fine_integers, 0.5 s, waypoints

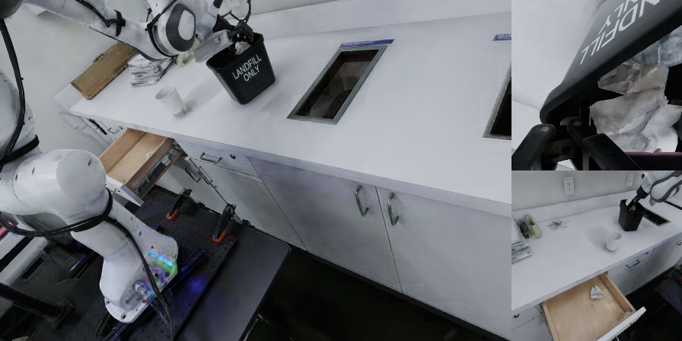R 680 56 139, 52 -3 -85, -28 94 -20, 69. Camera -19 -665 533, 41 63 -66, 51 -76 -41
68048,5632,13881,-4521,25610,-1642,6856

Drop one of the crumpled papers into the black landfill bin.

68150,5788,14252,-4531,25523,-1671,7795
